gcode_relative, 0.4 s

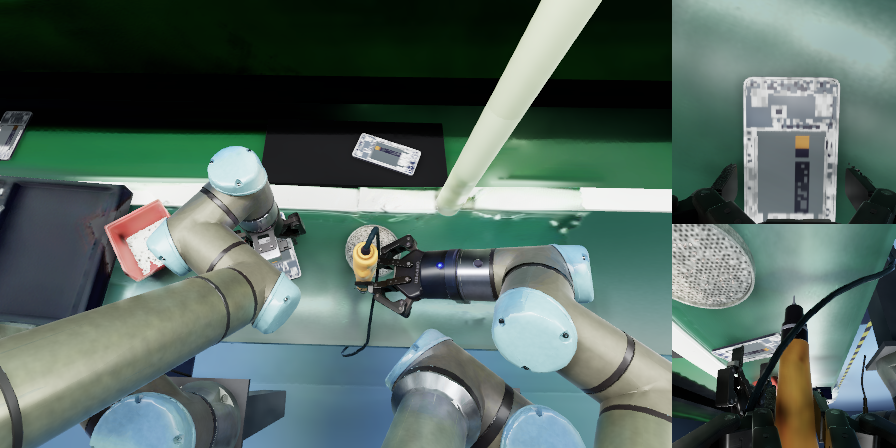R 252 -37 183, 13 83 -55, -99 15 0, 31. L 352 154 55, 1 0 -100, -34 94 -1, 87. Camera 77 2 783, 41 2 -91, 3 -100 -1

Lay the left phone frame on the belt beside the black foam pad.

T1 G91 G1 X0.0 Y0.0 Z0.0 A0.0 B0.0 C0.0 S0.0
T2 G91 G1 X0.4 Y-0.5 Z-4.2 A0.0 B0.0 C0.0 S87.5
